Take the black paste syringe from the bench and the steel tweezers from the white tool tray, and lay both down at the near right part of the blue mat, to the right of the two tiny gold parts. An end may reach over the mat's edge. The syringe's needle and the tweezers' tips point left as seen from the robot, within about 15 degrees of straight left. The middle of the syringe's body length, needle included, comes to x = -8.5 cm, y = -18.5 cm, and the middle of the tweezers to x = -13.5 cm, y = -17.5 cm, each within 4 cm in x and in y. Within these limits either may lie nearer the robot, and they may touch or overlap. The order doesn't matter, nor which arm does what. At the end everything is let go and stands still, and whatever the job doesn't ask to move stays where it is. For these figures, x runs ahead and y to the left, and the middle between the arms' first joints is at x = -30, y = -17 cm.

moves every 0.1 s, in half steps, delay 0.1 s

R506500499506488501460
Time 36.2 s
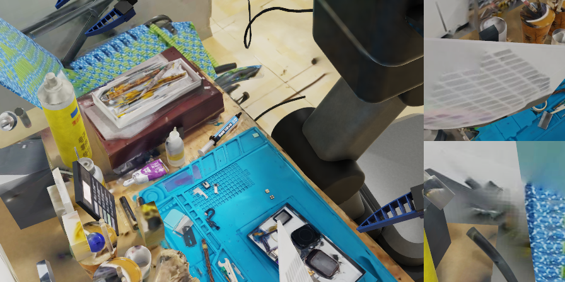C554 R430688459427527437434501575102e545680515 L546660317418557497497501600102e639656360

R510500497510476499460
R514502500518460500460
R520500498522448501460
R520500504526446501470
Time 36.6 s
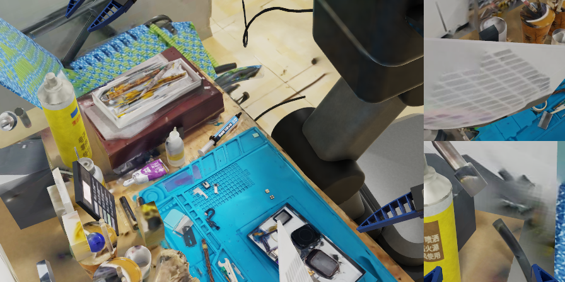C554 R434688457444533424418495558048e537675523 L546660317418557497497501600102e639656360

R518500502526444501487
R518498500524444501500
R518498498524446501500
R521498496524446501500e400424514
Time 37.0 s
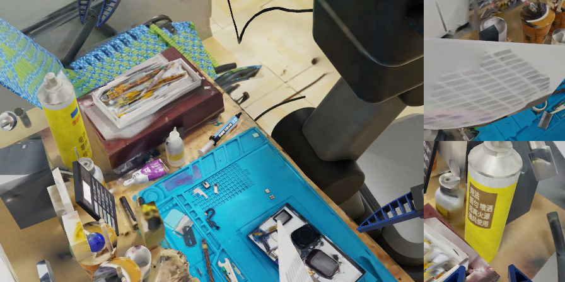C554 R441689457483549415402487512027e515662531 L546660317418557497497501600102e639656360

R521496496524444501500e399416504
R520502502526444503500
R520500498524444505500
R521498494521444509500
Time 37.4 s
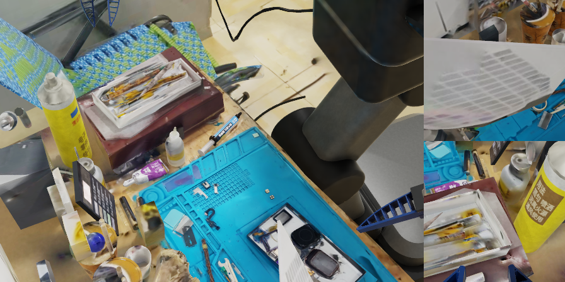C554 R446689457513562422404487474027e499649530 L546660317418557497497501600102e639656360

R520500500523444511500
R522504503522444515500
R522504505520444520500
R522502503515444524500
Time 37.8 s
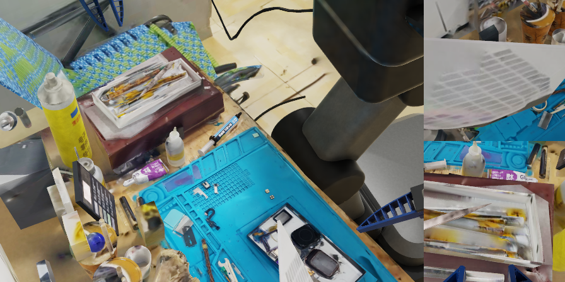C554 R451690456535574442425484435027e485632525 L546660317418557497497501600102e639656360

R522502501511446525500
R525502497509446527500
R525502497507446529500
R525500497502446532500e499464506
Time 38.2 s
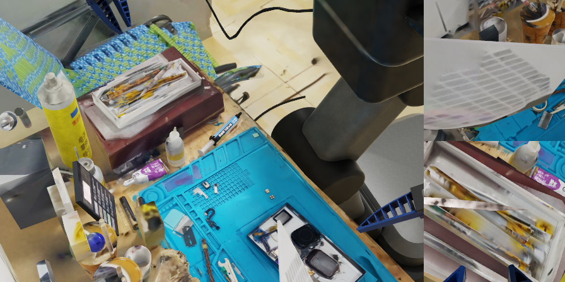C554 R456691456538585463461479411027e481624521 L546660317418557497497501600102e639656360

R523502497498448534500e506458515
R522504501496450534500
R524504499496450536500
R524506499494450536500
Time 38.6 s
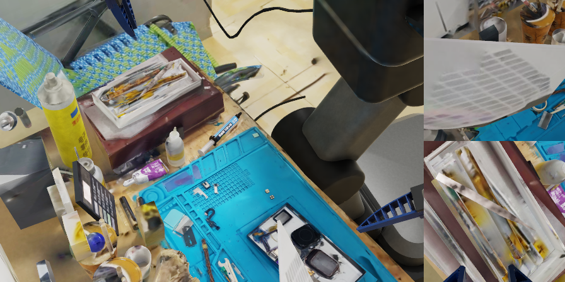C554 R460692455527593474503472404027e483618524 L546660317418557497497501600102e639656360

R526506499492450533500
R524506499494450534500
R524504499494450536500e525468529
R527504497492450535500e529468530
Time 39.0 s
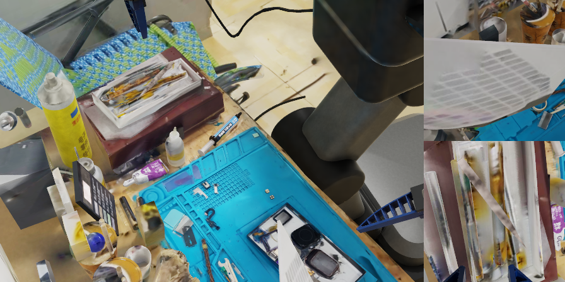C554 R464693454511597476545474415027e487613530 L546660317418557497497501600102e639656360

R526506501494452536500
R528508499494452534500
R528506499492450533500
R520506502496472518500
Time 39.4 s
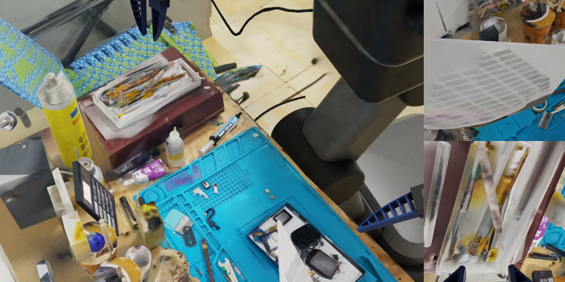C554 R468693453494596471578487439027e493608535 L546660317418557497497501600102e639656360

R511506507
hold
hold
R501514494512498497500
R500526486523496495500
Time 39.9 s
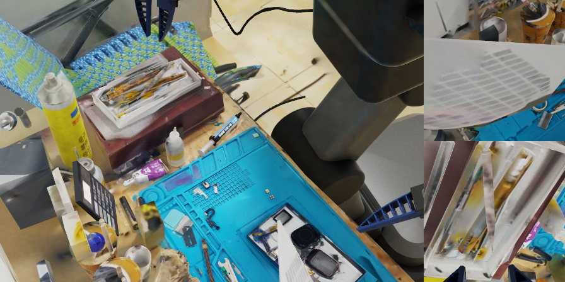C554 R470695454492596472583491445027e493608535 L546660317418557497497501600102e639656360

R498540464531494492500
R495554461540494489500
R498558462527492491500
R497560475515496496500
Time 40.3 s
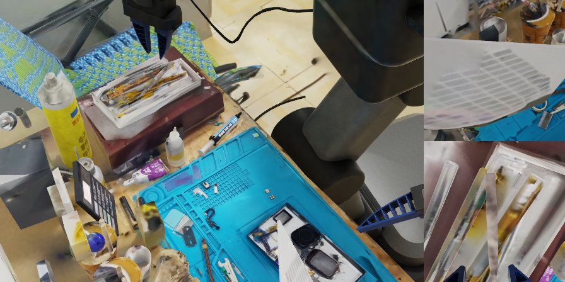C554 R470704449499600496585498447027e480622519 L546660317418557497497501600102e639656360

R501550494508500497500e486502468
R502536498e492486485
R496522504
R496520502
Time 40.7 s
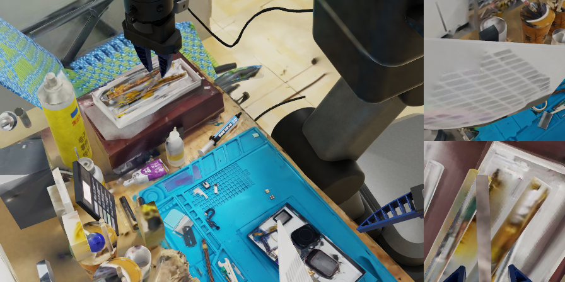C554 R470714448501600501585500447027e477625511 L546660317418557497497501600102e639656360

R498512500
R502504500e500492500
Re498490500
hold
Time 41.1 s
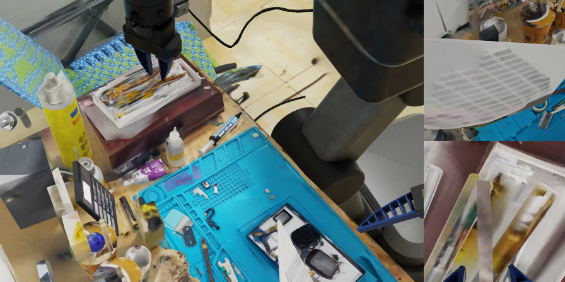C554 R470716448501600501585500447027e476625511 L546660317418557497497501600102e639656360

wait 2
R498502500
R500506500
R498508502
R500508500
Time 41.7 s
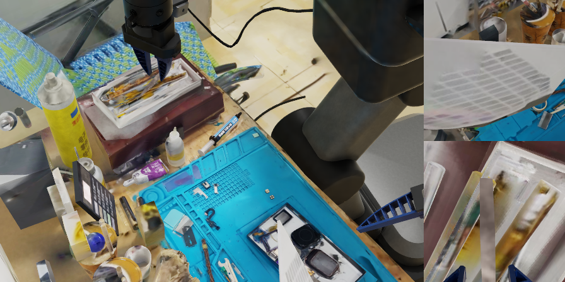C554 R470716448501600501585500447027e476625511 L546660317418557497497501600102e639656360

R502508500e496486496
R502508500e496484496
R496506504
R496506502
